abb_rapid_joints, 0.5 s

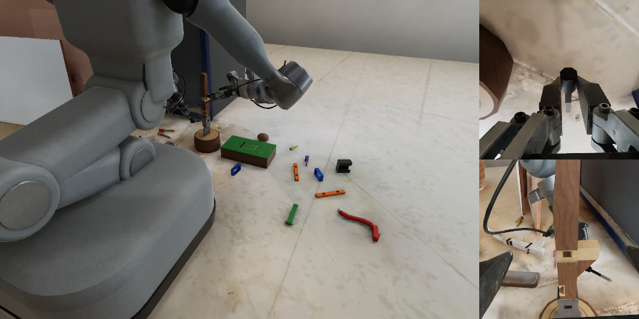R joints -46 45 -12 83 34 12 -57, 407 -39 297, 11 96 -25, 99 -12 0, 101. L joints 3 -48 77 -80 106 -24 5, 486 140 87, 30 -31 -90, 70 71 -1, 14. Camera -670 -640 755, 76 33 -56, 40 -92 0
T_ROB_R: MoveAbsJ [-46.4,45.1,-11.7,83.4,34.5,11.7,-56.6], vmax, fine, tool0;
T_ROB_R: g_MoveTo 100.8;
T_ROB_L: MoveAbsJ [3.4,-48.1,77.4,-79.6,106.5,-23.8,4.5], vmax, fine, tool0;
T_ROB_L: g_MoveTo 14.3;

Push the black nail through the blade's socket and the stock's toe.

T_ROB_R: g_MoveTo 101.0;
T_ROB_L: MoveAbsJ [-3.9,-45.9,84.5,-80.8,121.7,-18.5,-13.5], vmax, fine, tool0;
T_ROB_L: g_MoveTo 0.0;
